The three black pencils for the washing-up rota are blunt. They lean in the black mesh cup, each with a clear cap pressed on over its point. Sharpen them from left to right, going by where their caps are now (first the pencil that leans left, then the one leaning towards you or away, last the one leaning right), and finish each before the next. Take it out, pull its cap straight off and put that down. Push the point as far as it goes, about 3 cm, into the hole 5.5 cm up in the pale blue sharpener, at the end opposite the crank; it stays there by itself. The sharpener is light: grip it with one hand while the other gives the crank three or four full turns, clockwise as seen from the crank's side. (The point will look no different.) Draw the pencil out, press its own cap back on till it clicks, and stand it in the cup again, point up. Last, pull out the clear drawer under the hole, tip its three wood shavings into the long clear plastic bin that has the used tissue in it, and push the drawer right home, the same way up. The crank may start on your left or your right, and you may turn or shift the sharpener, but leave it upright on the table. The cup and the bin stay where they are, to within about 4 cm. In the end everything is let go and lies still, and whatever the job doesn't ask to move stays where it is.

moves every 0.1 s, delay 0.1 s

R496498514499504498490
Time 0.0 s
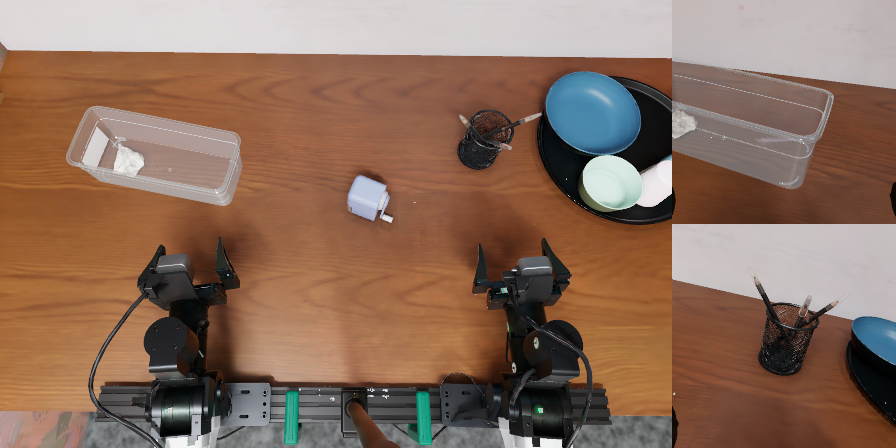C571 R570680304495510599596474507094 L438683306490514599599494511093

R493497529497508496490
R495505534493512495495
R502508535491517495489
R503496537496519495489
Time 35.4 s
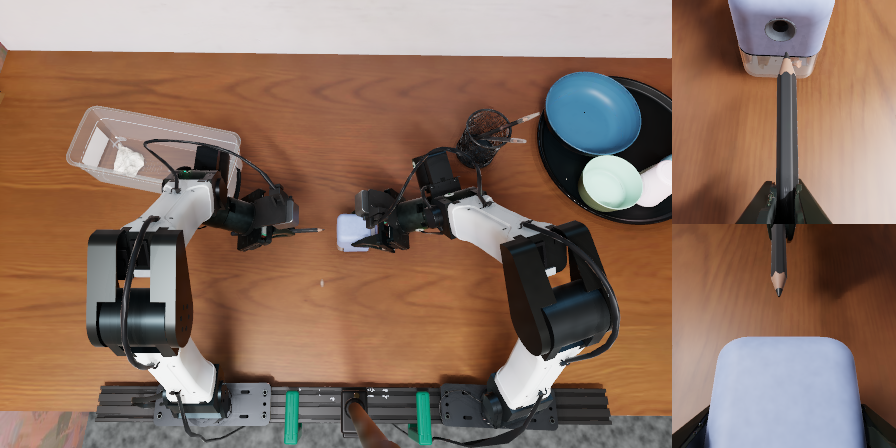C571 R506709319416555495493498600057 L478713318572569499502497400007

R500503499 L499499503503501501494
R500503499 L499499504503501501494
R500503499 L499499504503501501494
R500503499 L499498504503500501494
R500503499 L499498504503501501494
R500503499 L499499504503501501494
R501503499 L499498504503501501494
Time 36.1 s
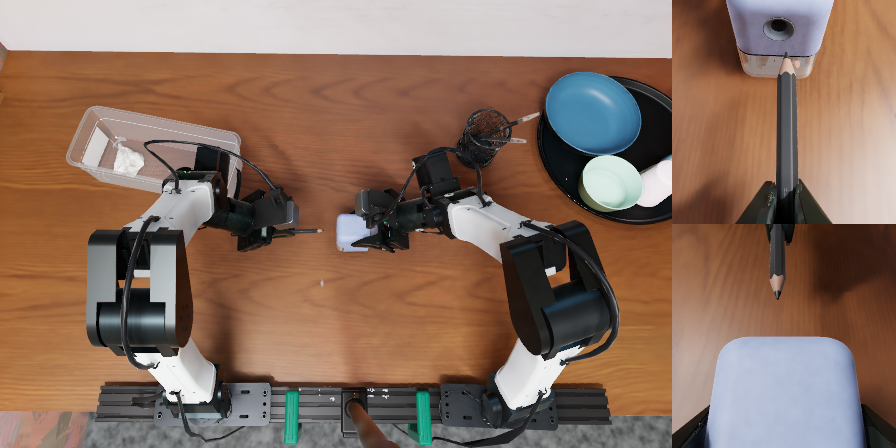C571 R506709319416554495493498600057 L478713318572569499502497400007

R501504499 L499498504503501501494
R501504499 L499498504503501501494
R501504499 L499498504504501501494
R502504499 L499498504504501501494
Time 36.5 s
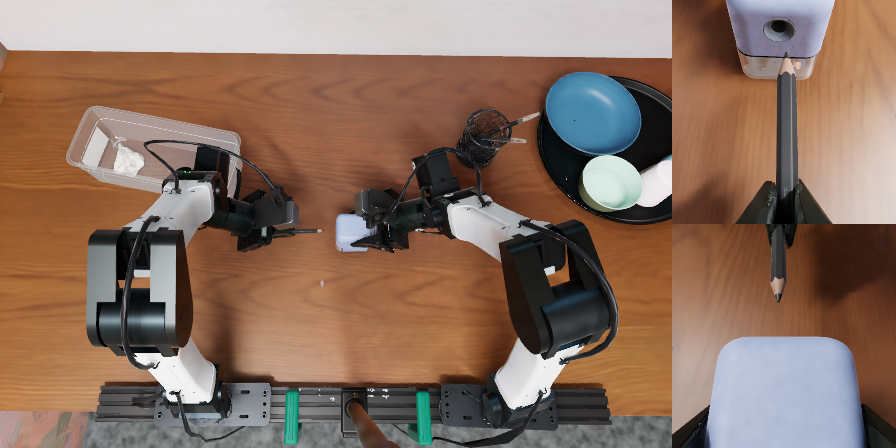C571 R505709319415553495492498600057 L478713318572569499502497400007

R502504499 L499498504503500501494
R502504499 L499498503503500501494
R502504499 L499498503503500501494
R502504499 L499498503
R502504499 L499498503
R502504499 L500498503
R502504499 L500498503
R502504499 L500498503
R502504499 L499498503
R502504499 L499498503
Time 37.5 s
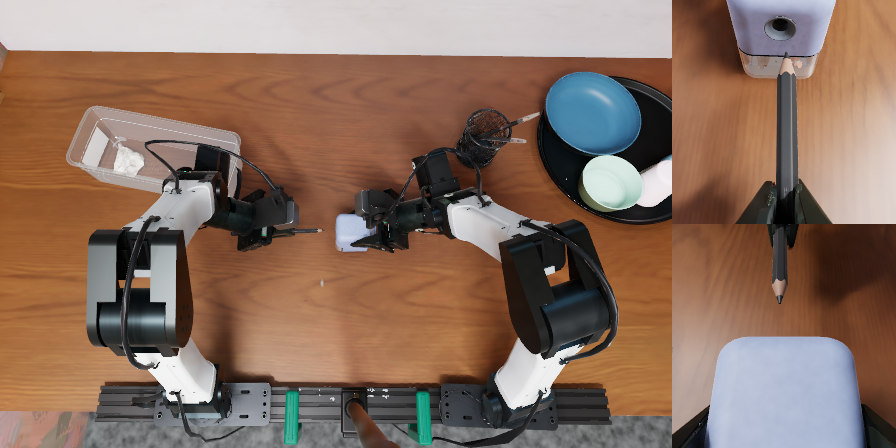C571 R505709319415553495492498600057 L478713318572570500501498400007

R502504499 L499498502
R502503499 L499498502
R502504499 L499498502
R502504499 L499498501
R502504499 L500498501
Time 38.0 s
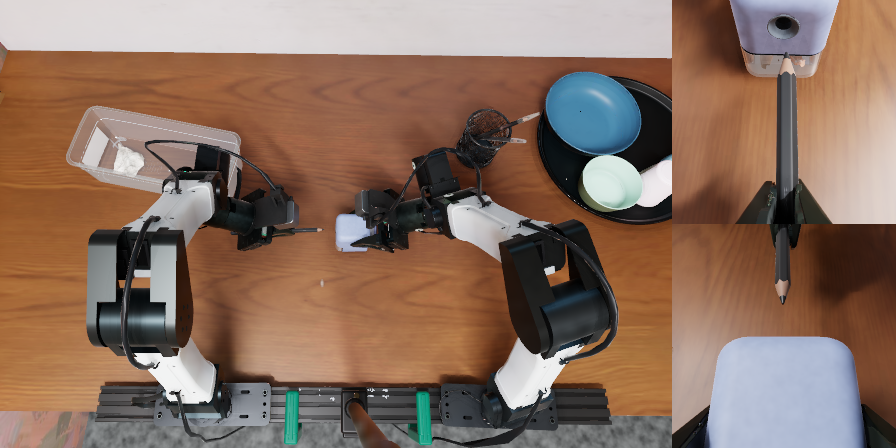C571 R505709319415553495492498600057 L478713318571570500501499400007

R502504499 L500497500
R502504499 L500497500
R502504499 L500497500
R502503499 L502499502500499501494
R502503499 L504501503499498503494
R502504499 L507501503499498503494
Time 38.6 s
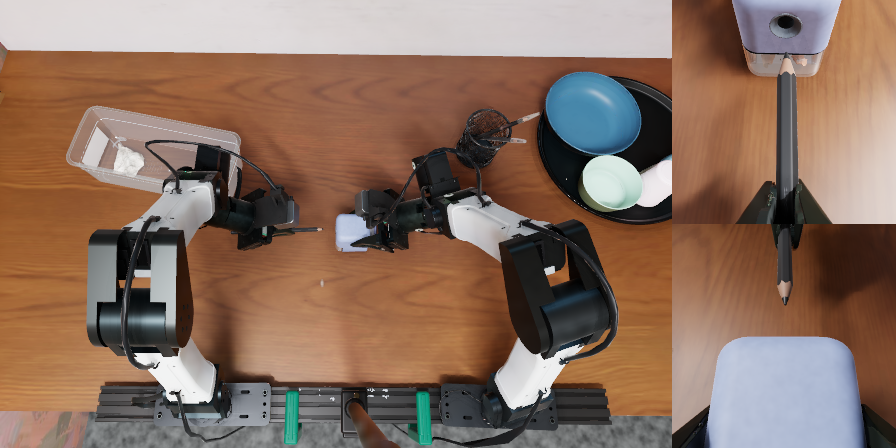C571 R505709319415553495492498600057 L478713319571571501501500400007

R502504499 L508500502
R502503499 L508499501
R502504499 L508499500499500501494
R502504499 L509498500
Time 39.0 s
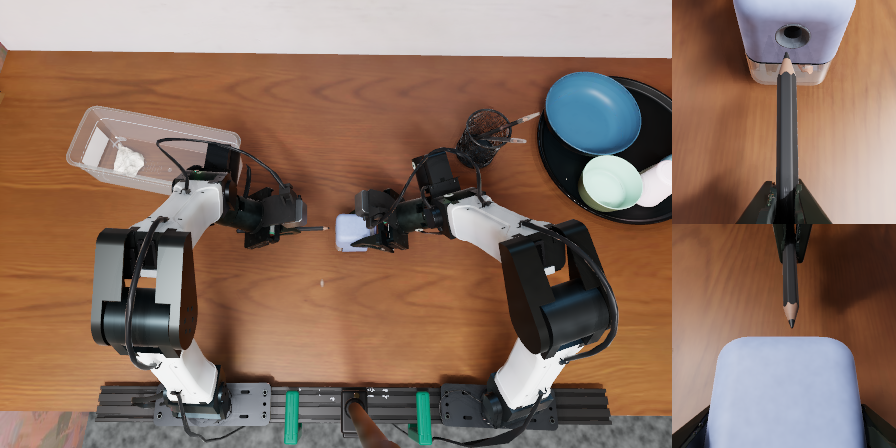C571 R505709319415553495492498600057 L481714319569572500502499400007

R502504499 L507498501
R502504499 L503497502
R502504499 L501497502
R502504499 L500497503
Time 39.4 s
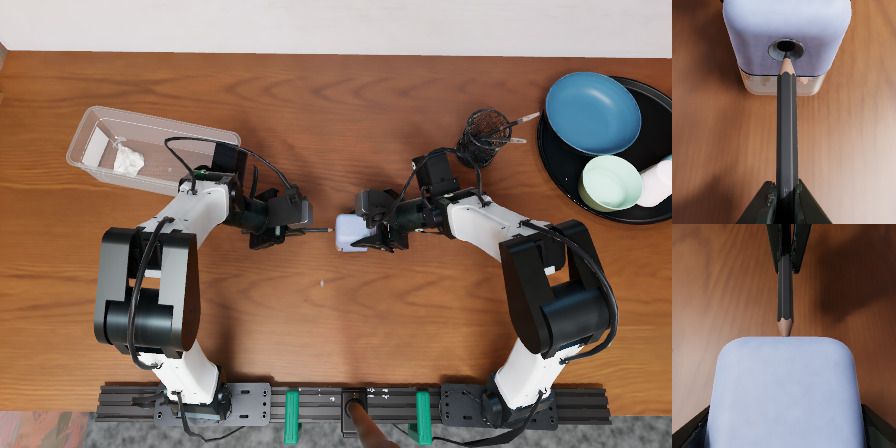C571 R505709319415553495492498600057 L483714319569572499501498400007

R502504499 L500497503502501500494
R502503499 L500497503
R502504499 L500497503
R502504499 L500497503
R502503499 L500497503
R502504499 L500497503
R502504499 L500497503
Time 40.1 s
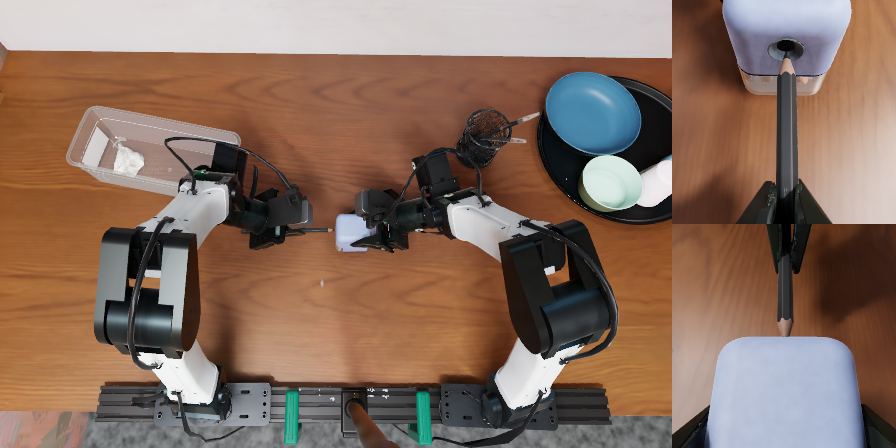C571 R505709319415553495492498600057 L483714319569572499501498400007

R502504499 L500497503
R502503499 L500497503
R502503499 L500498502
R502503499 L500498502
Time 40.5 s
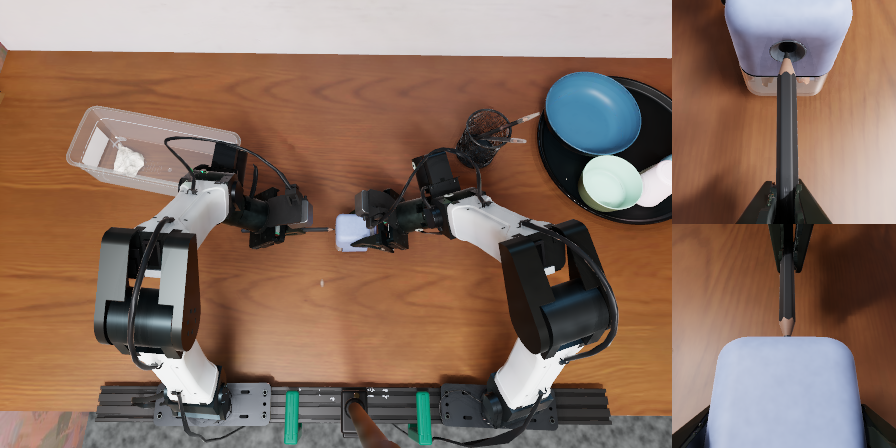C571 R505709319415553495492498600057 L483714319569572500500499400007

R502503499
R502503499
R502503499
R502503499
R502503499 L504500500500499500494
R502503499 L508501500499499501494
R502503499 L511501499
R502503499 L511500499
R502503500 L513498500499498499494
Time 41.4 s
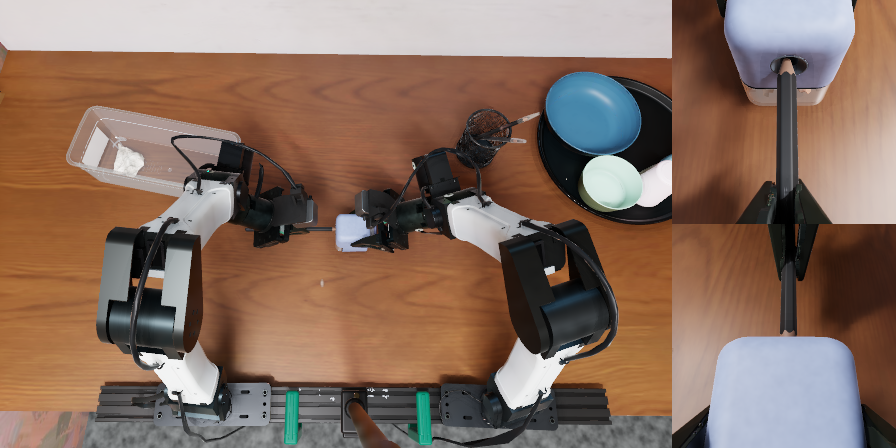C571 R505709319415553495492498600057 L486714319568573499499500400007

R502503499 L515496500499499497494
R500503499499501498490 L517495498498499496494
R497503499498502498490 L522494497498500494494
R494503499498502498490 L527493497498501493494
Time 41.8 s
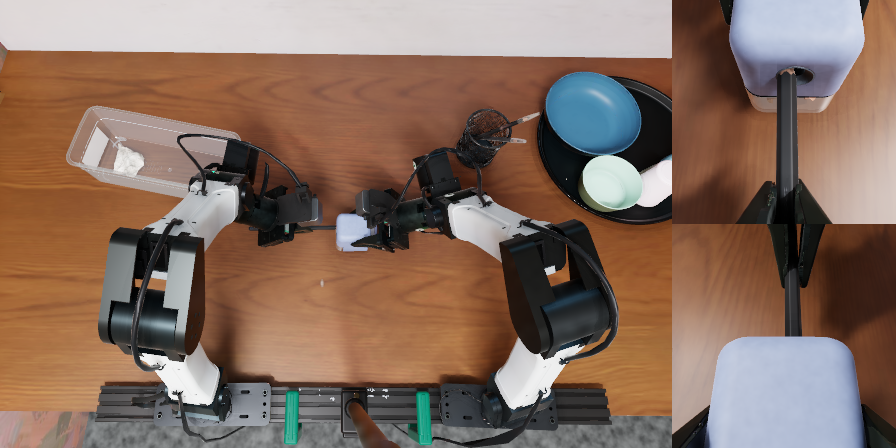C571 R506709319415553496493498600057 L487714320567574501501500400007

R492504498498501498490 L531492496498501492494
R490503496 L533491494497502491494
R488503493 L531491491497503491494
R486503492498498499490 L530491490497504490494
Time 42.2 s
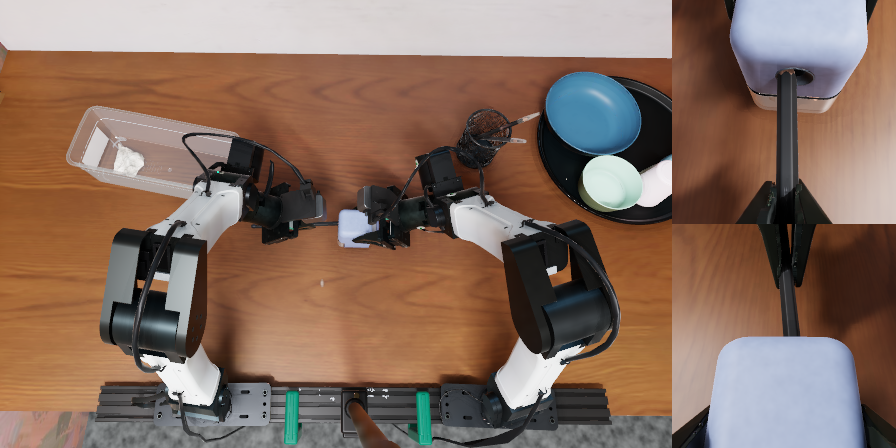C571 R507709321416554499497498600057 L488714322565576504504501400007

R490504491498497499490 L528494490497504492494
R493504491498497499490 L527496489497505494494
R495504491498497499490 L524498490498504496494
R498504494 L514497494497501495494
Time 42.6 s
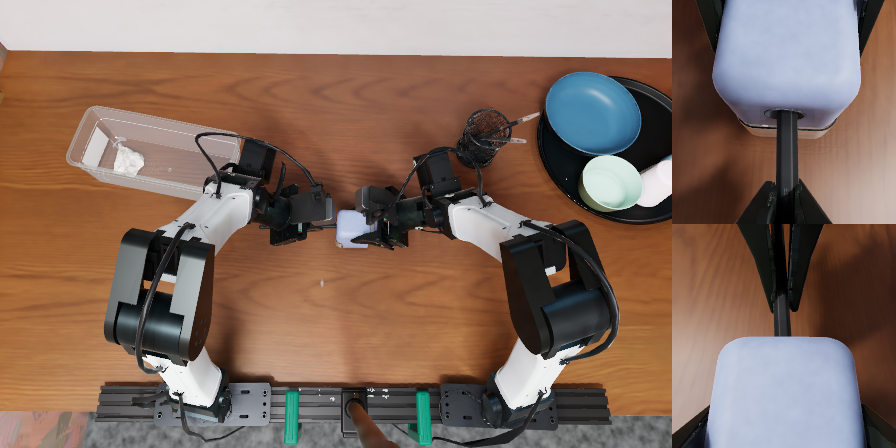C571 R505709320416554497495498600057 L492714321565576502501501400007

R500504496 L510497495497500495494
R497503495 L509497496498501495494
R494502495500498499490 L509497496499502495494
R494503494 L509497496499502495494
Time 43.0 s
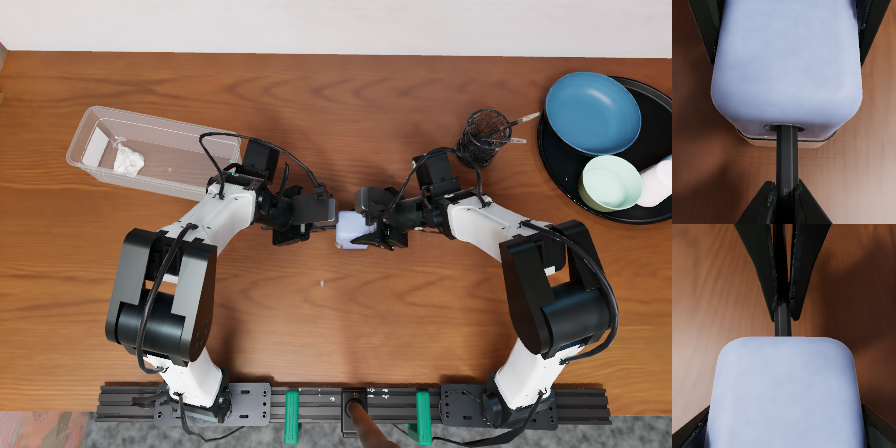C571 R505709320416554497495498600057 L492714321565576502501501400007

R494503494 L509497496499502495494
R494503494 L509497496499502495494
R494503494 L509497496499502495494
R494503494 L509497496499502495494
R494503494 L509497496499502495494
R494503494 L509497496499502495494
R494503494 L509498496499502495494
R494503494 L508498496499502495494
R497497501500498500490 L504494502499501494494
R501491509501498501490 L499491508500501493494
R500490510502498501528 L500491508500501493540
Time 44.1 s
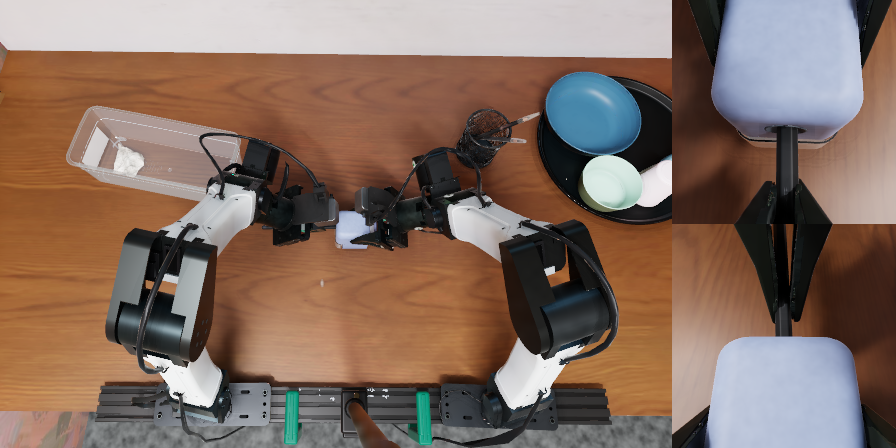C571 R506709320416554496495498600057 L493714321566576501501501400007

R499491510502499502528 L500491509500500494540
R498490509503500501523 L498494507500499497540
R497484511505500502500 L492504504499498502539
R496482511505500503500 L490507504499498504530
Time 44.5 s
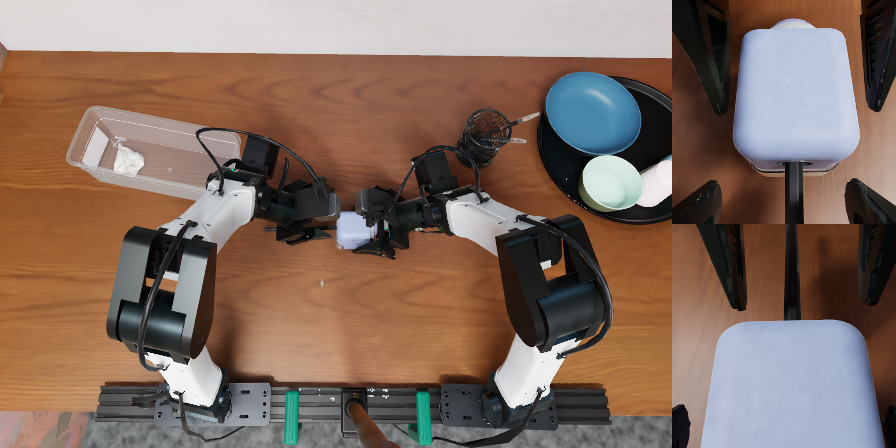C571 R506712319417555494494501600084 L496710322573569500498502400072

R496482511505500503500 L489508504499497505511
R496481511505499503500 L488508505499497505500
R496481511505500503500 L488509505499497506500
R496481511505500504500 L488509505499497506500
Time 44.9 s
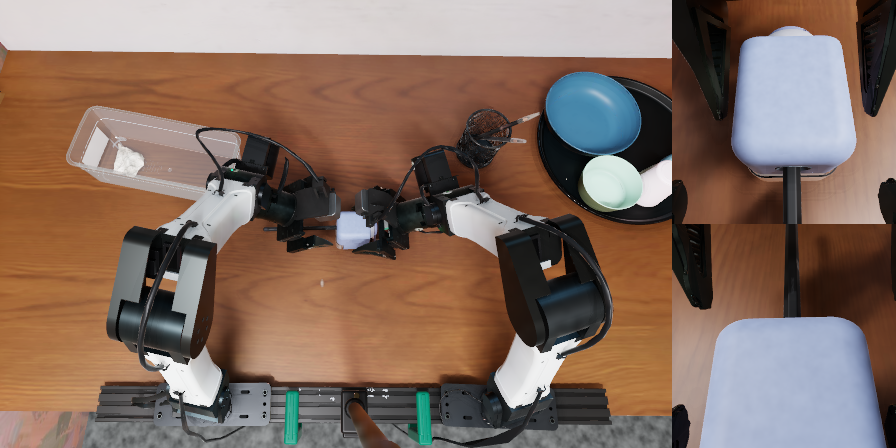C571 R506712319417556494494502600084 L497710321573568500498502400083

R496481512505500504500 L487509505499497506500
R496481512505500504500 L487509505499497506500
R504469512507500504500 L487509505499497506500
R513456512508500504500 L487509505499497506500
R520444514511499505500 L487509505499497506500
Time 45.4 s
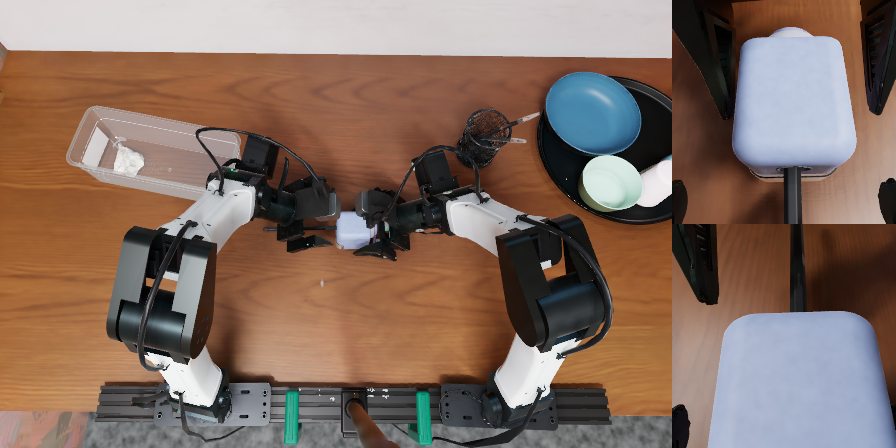C571 R509713317418557491494507600084 L497709322573568500497503400083

R514440521516499507500 L488510505499497506500
R515437522517499510488 L490509503499497505500
R519438516514499510488 L494507501499498504500
R521441514513499510494 L496506500499499503500
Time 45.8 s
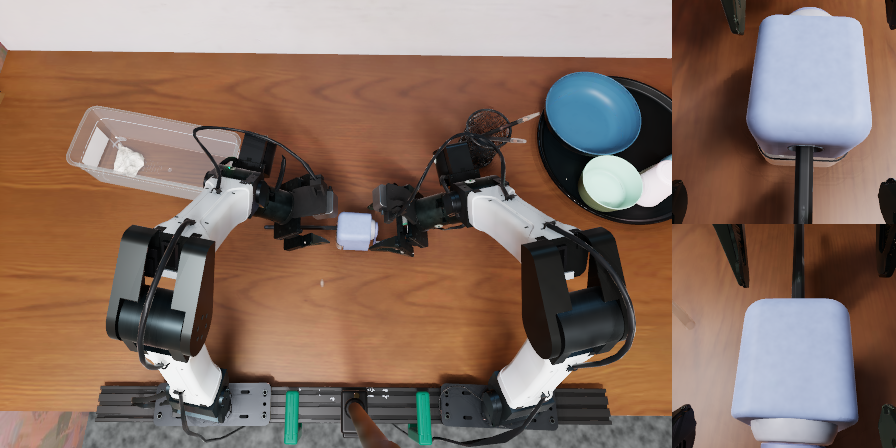C571 R517704318418556493496506600073 L494710323571570501499503400083

R521437516515499512476 L506503499499499501500
R522436515515499514476 L517500499499500498500
R519441515516500513489 L519500499
R515464513514499511475 L524500496497501497500
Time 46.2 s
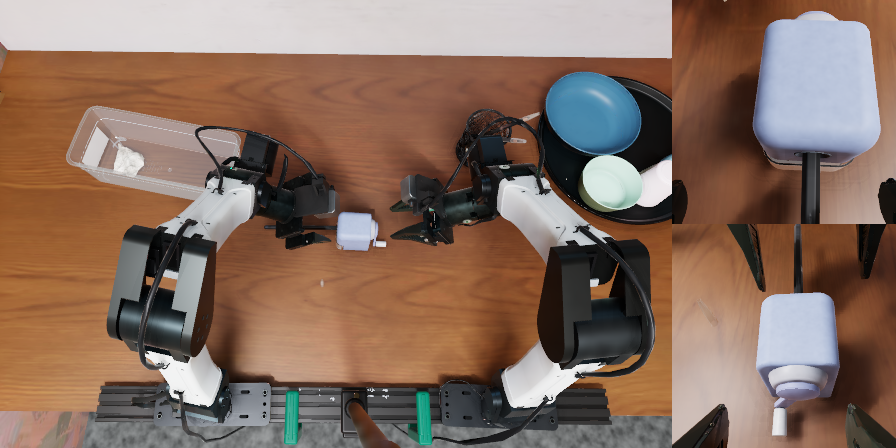C571 R525695319414550495497505600049 L497710324572570502499504400083

R512483508510499508475 L524499497497500496500
R511494507506499507488 L522498498497500496500
R507494507505500506483 L523497497496500495500
R502490507505500505483 L523497497496500495500
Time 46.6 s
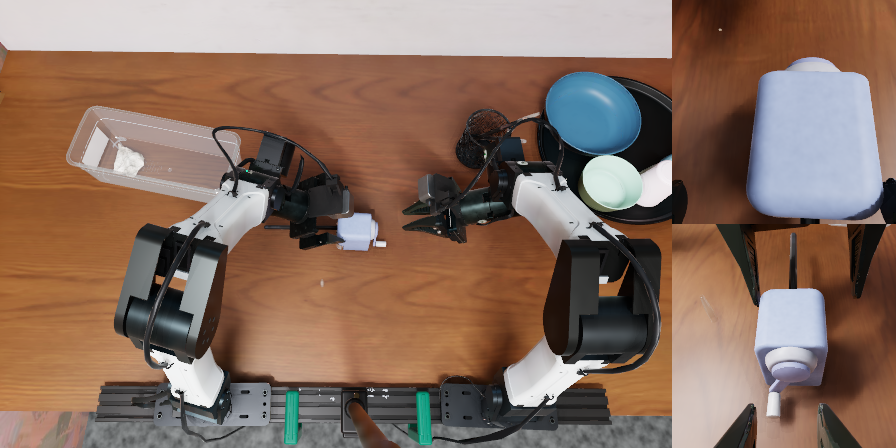C571 R529697318412547495496504600015 L504709323574567501498504400083

R500483507506500505493 L523497497496500495500
R500483506505500504500 L516498497497500497500
R500483507505501504500 L510498499497500498500
R500483507504501505500 L507497501498499498500
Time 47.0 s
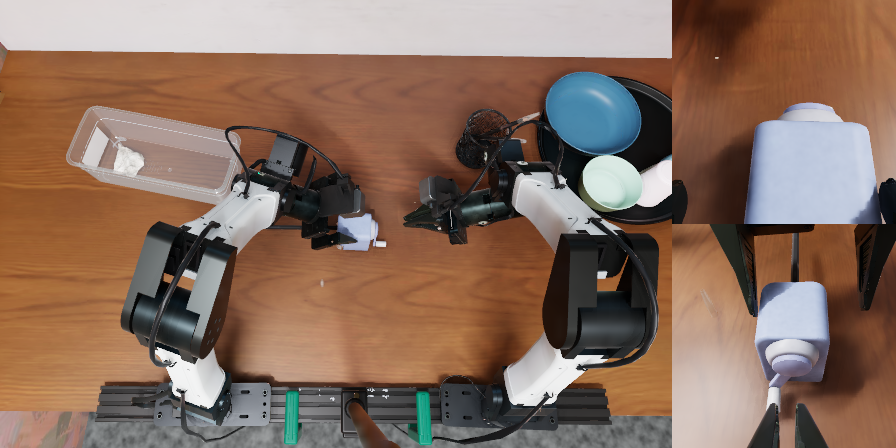C571 R529697318412547495495502600006 L508708323576565500497503400083

R500483507504501504500 L505501499
R499484507505501504500 L503505496497500500500
R499485508505501503500 L501508493497500501500
R498485507505500503500 L500510491497501502500
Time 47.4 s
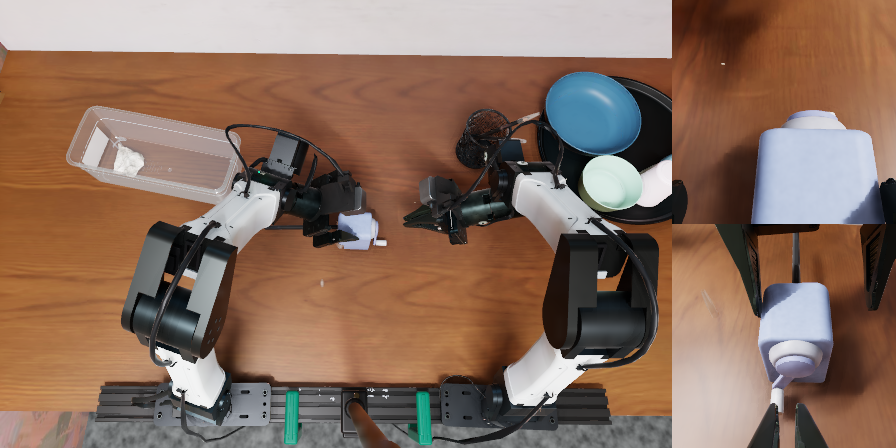C571 R529697318412547495495502600006 L509708324577564500498504400083

R498486507505500502500 L499512489496501502500
R497486507505500502500 L498513489496501503500
R498486507505500502500 L498513489496501503500
R499486507505500502500 L498513489497500503500
R499486507505500502500 L499512490497500502500
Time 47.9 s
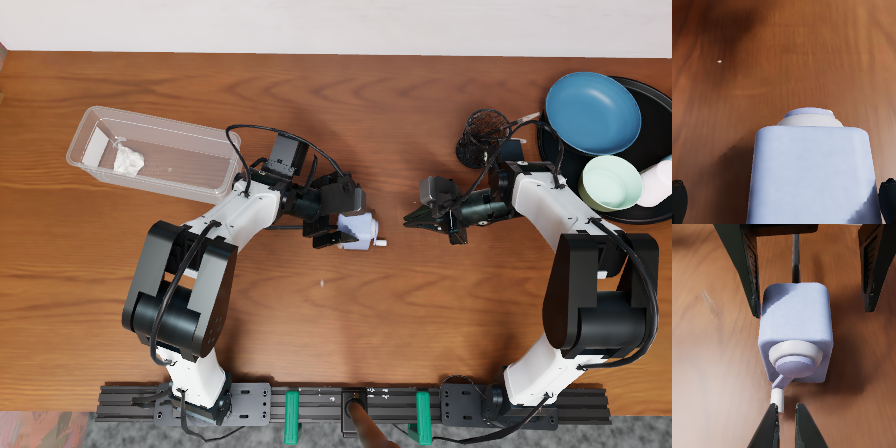C571 R529697318412547495495502600006 L509708323577564500497503400083

R499486508505500502500 L499512490497500502500
R499486508505500502500 L499510492497500502500
R499486508505500502500 L499510492497500502500
R499486508505501502500 L499510492497500502500
R499486508505501502500 L499510492497500502500
R499486507505501502500 L499510492497500502500
R499486507505500502500 L499510492497500502500
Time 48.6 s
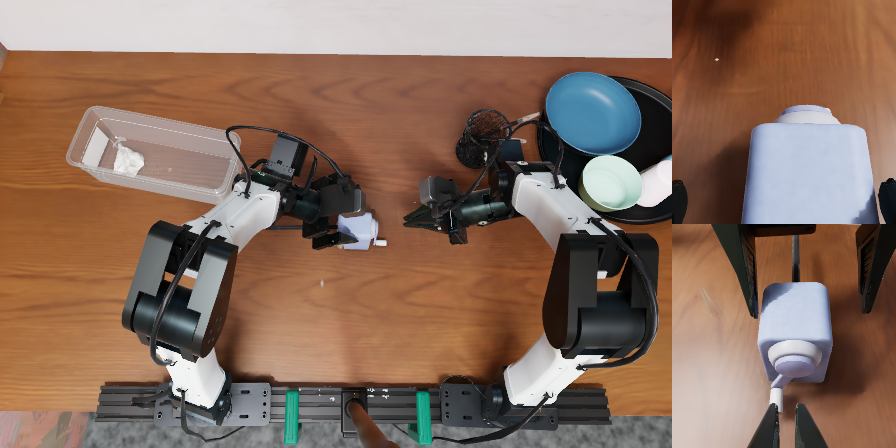C571 R529697319412547495495502600006 L508709323577564499497502400083

R499486507505500502500 L499509492498500502500
R499486507504501502500 L500507495
R499486507504501502500 L500504498
R499486507504501502500 L500502500
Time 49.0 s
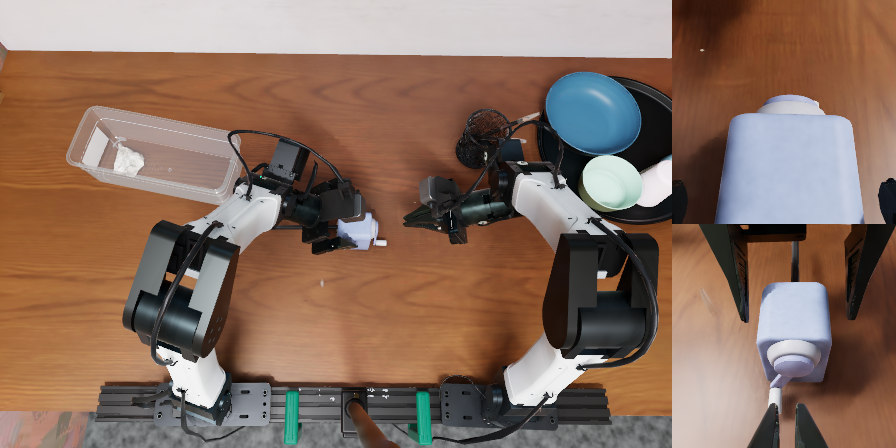C571 R529697319412547495495502600006 L508711321576565498497501400083

R499486506504500502500
R499486507505500502500
R499486507505501502500
R499486507505501502500 L500502499
R499486506504501502500
R499486506504500502500
R498486506504500502500
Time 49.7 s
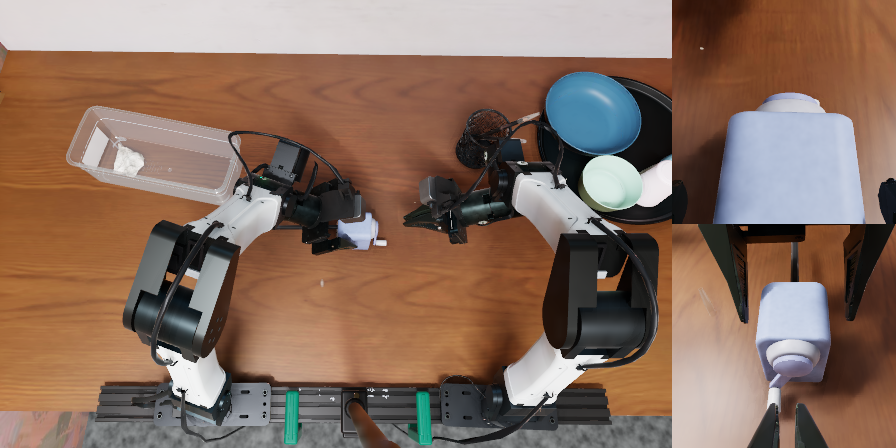C571 R529697319412547495495501600006 L508711321575566498497501400083

R499486506504501502500
R499486507504501502500
R499486506504501502500
R499486506504500502500
R498486506504500502500
R498485507504501502500
R499485507504501503500 L500500500500500500460
R499486506504501503500 L500500500500500500460
R498485506504500502500 L500500500500500500460
R498485506504500502500 L500500500500500500460
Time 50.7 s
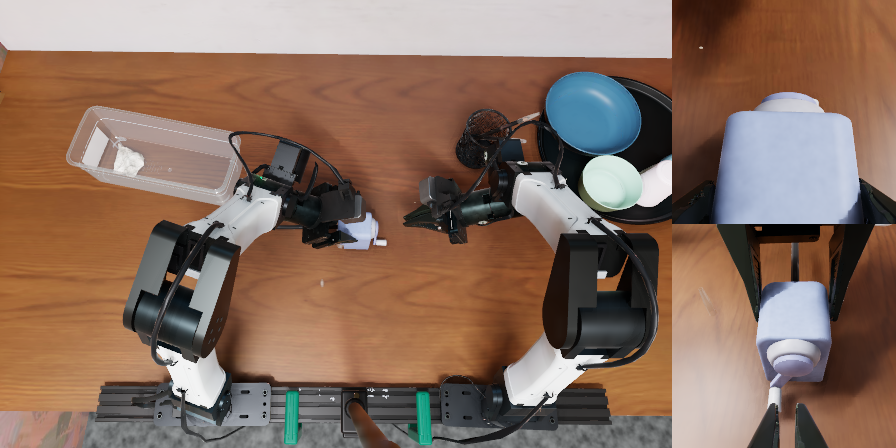C571 R529697319412547495495501600006 L508711321575566498497501400057

R499486506504501503500 L500500500500500500460
R498485507505501503500 L500500500500500500460
R498485506504501502500
R498485506504501502500
R499485506504500503500 L501477504503500499490
R498485506504500503500 L502454507506500498490
R498485506504501503500 L503443508507500498490
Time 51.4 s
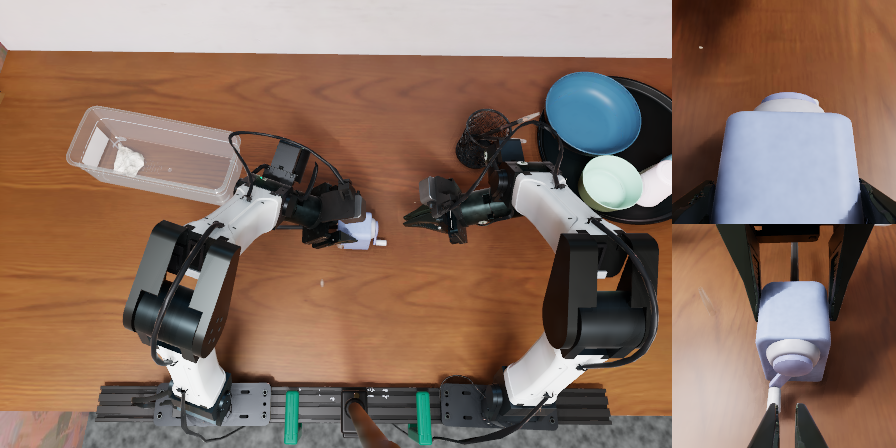C571 R529697319412547495495501600006 L507711319574567496497497400057

R499485507504501503500 L505435512510501496490
R499485506504501502500 L506452511509501495490
R498485506504500503500 L505474507506501496490
R498485506504501503500 L503488503503501497490
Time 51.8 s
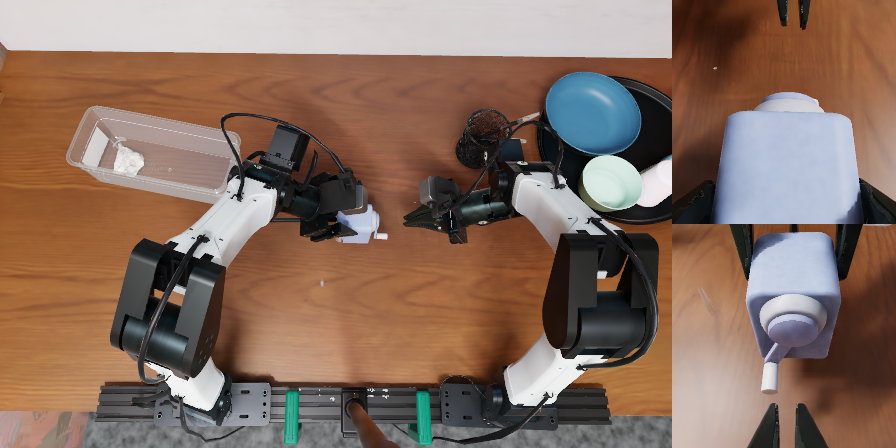C571 R529697319412547495495501600006 L508701321574567499498501400057

R498485506504501502500 L503492503502501497490
R498485506504501502500 L503495502501501497490
R499485506504501503500 L503497501
R498485506504500503500 L502501500500501498490
R498485506504500502500 L502503499
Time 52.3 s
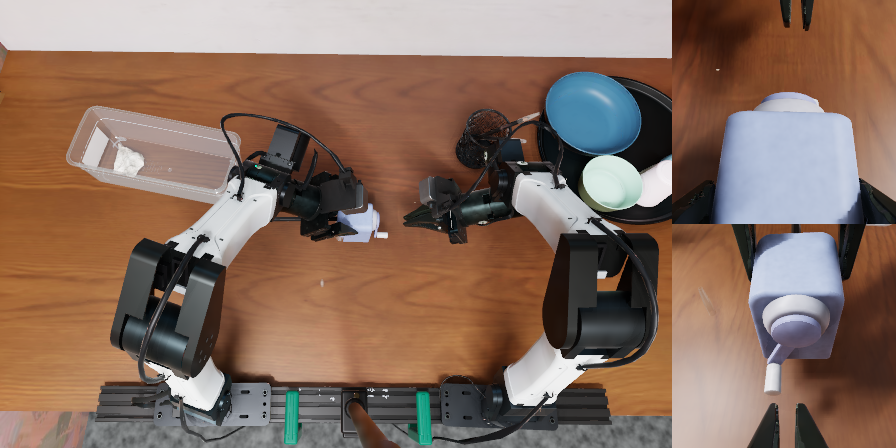C571 R529697319412547495495501600006 L508701321574567499498501400057

R498485506504501502500 L502502499499501498490
R499485507504501503500 L502498499
R498485506504501503500 L502496500
R498485506504500502500 L502495500
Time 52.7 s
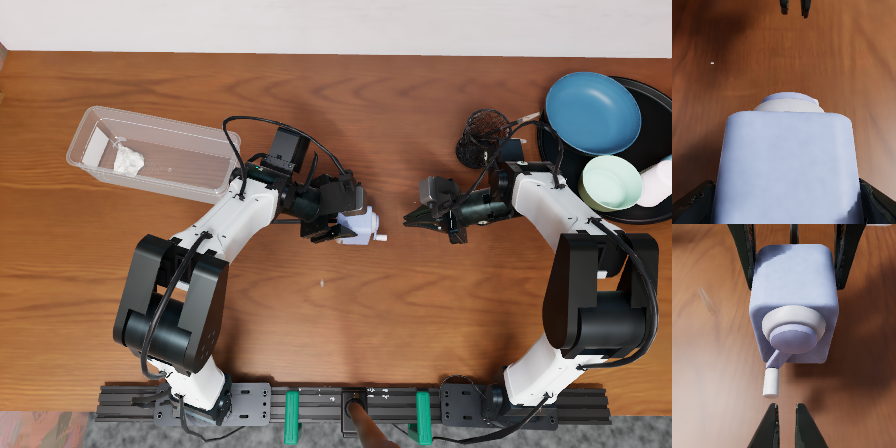C571 R529697319412547495495501600006 L508703321574567498498500400057

R499485506504501502500 L502495500
R499485506504501503500 L502495500
R498485506504501503500 L502495500
R498485506504500503500 L502495500
R498485506504500503500 L502495500
R498485506504501503500 L502495500
R498485507504501503500 L501496501
R498485506504501503500 L501497501
R498485506504500502500 L500497501
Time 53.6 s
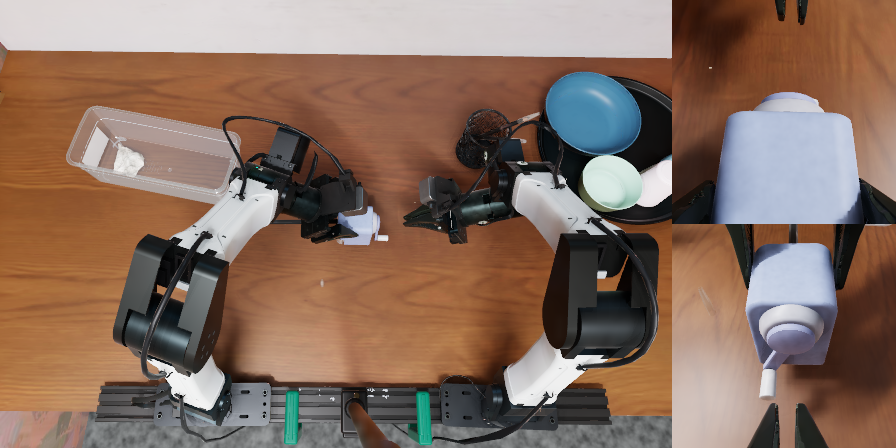C571 R529697319412547495495501600006 L508702320575566497497499400057

R499485506504501502500 L500497501
R498485506504501503500 L500497501
R498485506504501503500 L500497501
R499485506504501503500 L500497501
R499485506504501502500 L500497501
R498485506504500503500 L500497501
R498485506504500503500 L500498502
R498485506504501503500 L500498502
R499485507504501503500 L500498501
R499485506504501502500 L500498501
R498485506504500503500 L500498501
R498485506504501503500 L500498501
R498485506504501503500 L500498501
R496494518504506505500 L500498501
R494503530504511508500 L500498501
R494500521499509508500 L500498501
R491505514492509508500 L501498501
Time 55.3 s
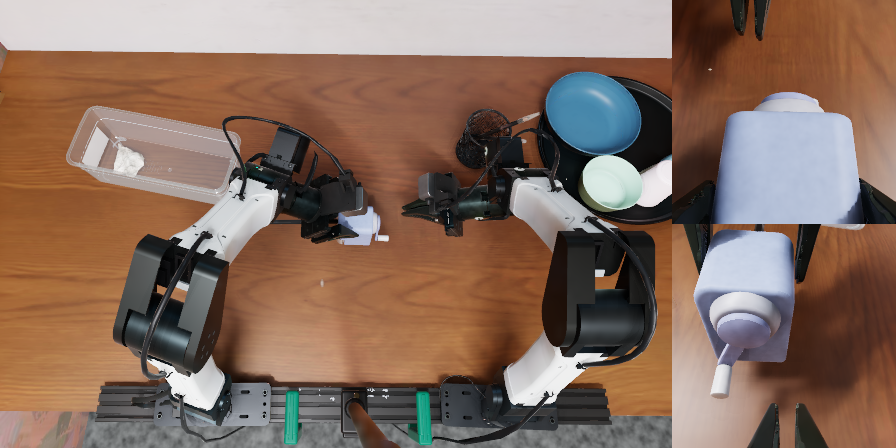C571 R529701325411546504502494600006 L508702320575566497497500400057

R489505518495507508500 L501498501
R489503515495506508500 L500498501
R485500508493502507500 L500498501
R482496506495499506500 L500498501
